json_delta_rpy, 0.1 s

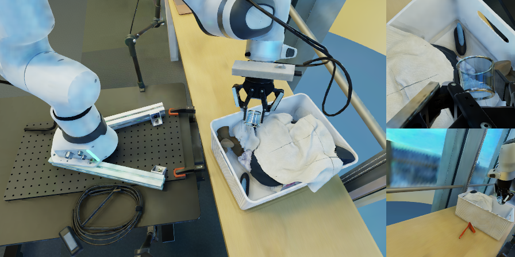R 511 -47 242, -5 -49 -87, -91 38 -17, 46. Camera 304 -404 788, 4 52 -85, 100 -8 0

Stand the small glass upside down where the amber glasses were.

{"arm": {"position": {"x": 5.7, "y": -13.7, "z": -0.8}, "rotation": {"roll": 2.4, "pitch": -1.5, "yaw": -1.3}, "grip": 0.06}}
